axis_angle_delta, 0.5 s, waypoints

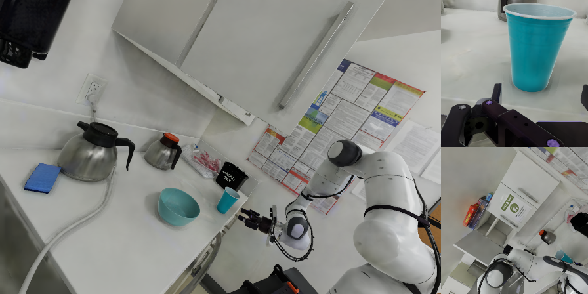R 499 -149 51, 81 54 -22, 56 -83 3, 89. Camera 54 670 431, 71 -69 -15, -53 -66 53

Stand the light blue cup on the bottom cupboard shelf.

position: 7.1 4.8 -1.0; rotation: 0.42 -0.15 0.89 6.9; gripper: 8.9
